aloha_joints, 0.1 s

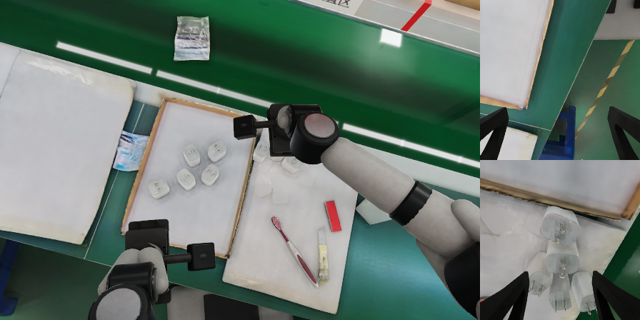R joints -55 20 -61 -75 -17 45 -72, 530 -98 108, 0 0 -100, 100 -6 0, 57. L joints -53 73 -75 -141 -7 57 -57, 302 179 148, 0 0 -100, -100 1 0, 89. Camera 304 88 796, 26 -13 -96, -10 -99 11
[-0.928, 1.273, -1.315, -2.457, -0.126, 0.995, -0.988, 0.99, -0.966, 0.350, -1.073, -1.308, -0.298, 0.781, -1.263, 0.63]

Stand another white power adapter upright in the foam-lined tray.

[-0.928, 1.273, -1.315, -2.457, -0.126, 0.995, -0.988, 0.99, -0.957, 0.364, -1.068, -1.313, -0.288, 0.806, -1.251, 0.64]
